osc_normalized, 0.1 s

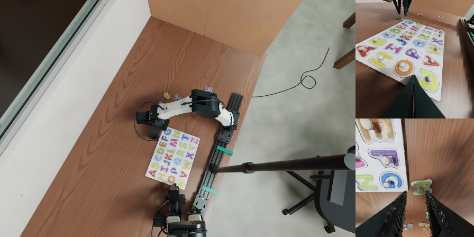R 364 -105 35, 2 -2 -100, 100 8 2, 37. L 155 165 19, 34 -81 -47, -89 -44 13, 0. Camera 166 119 1115, 11 -27 -96, -92 -39 0

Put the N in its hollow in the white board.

[0.004, -0.005, -0.016, -0.002, 0.012, -0.033, 0.20, 0.000, 0.000, 0.000, 0.000, 0.000, 0.000, 1.00]
